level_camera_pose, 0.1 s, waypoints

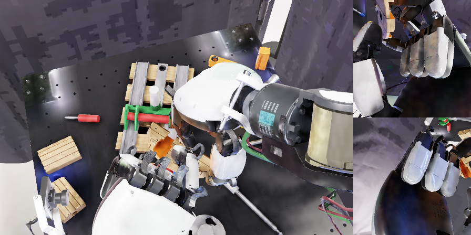R 35 523 230, -42 83 -37, 48 -14 -87, 43, tips 32 104 73, 33 36 79, 25 75 6, 39 75 -6, 52 74 -22. L -12 492 203, 42 55 72, 42 -82 38, 35, tips 23 -98 69, 22 -36 72, 23 -72 9, 39 -70 -3, 56 -67 -12. Camera 698, 0 87 49, 100 0 0
R509631307458583463548486413043t500500500i500500500m500500500r500500500l500500500 L497623301542555572542418538035t500500500i500500500m500500500r500500500l500500500

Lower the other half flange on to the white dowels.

R509631307458583463548486414000 L498623302540554574543418538031
